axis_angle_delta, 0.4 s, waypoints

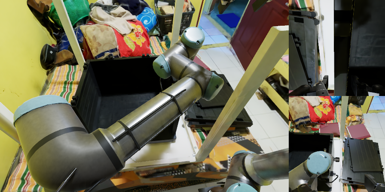R 380 -229 725, 49 -1 -87, -1 -100 0, 88. L 550 -177 336, 36 -4 -93, 5 100 -2, 47. Camera 10 60 871, 63 -9 -77, -14 -99 0

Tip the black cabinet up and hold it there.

left position: 0.0 0.1 -1.6; rotation: 0.56 -0.17 0.81 0.1; gripper: 0.5
